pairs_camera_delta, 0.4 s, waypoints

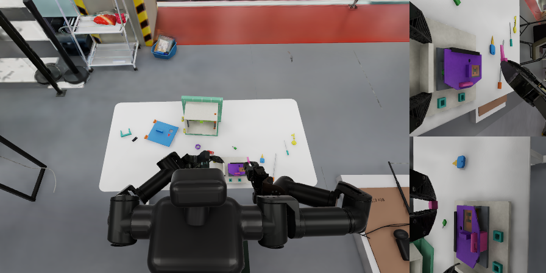R 236 139 1255, -3 -25 97, -100 6 -2, 12. L 112 185 1319, 87 23 44, 1 87 -49, 70. Camera 1256, -1 -49 -87

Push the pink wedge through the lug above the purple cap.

R: position x=-54 y=+72 z=-42 rotation rx=-0.8 ry=-3.8 rz=-6.9 grip=-12 | L: position x=+0 y=+0 z=+0 grip=-41
